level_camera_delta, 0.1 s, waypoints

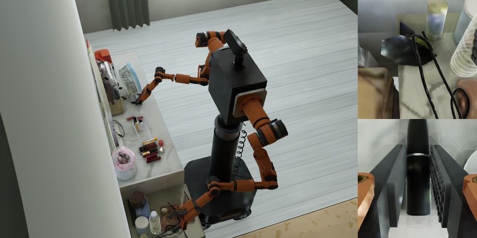R -300 1817 1740, -51 84 18, 12 -14 98, 17. L -43 1775 789, -69 68 -24, -30 3 95, 72. Base. Camera 1839, 0 76 66, 100 0 0

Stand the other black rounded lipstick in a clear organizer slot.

R503498490500499501491 L500500500500500500500 B500500500
